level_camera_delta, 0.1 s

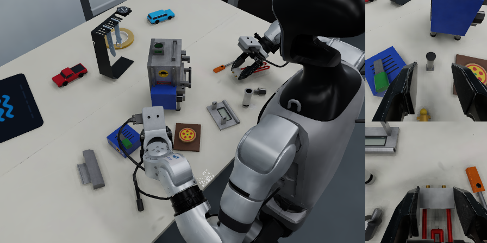R 174 679 726, -67 67 -30, -40 1 92, 40. L -69 630 463, -12 51 85, 99 -1 15, 41. Camera 711, 0 79 61, 100 0 0

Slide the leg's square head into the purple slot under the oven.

R509506507501503499460 L500500500500500500501
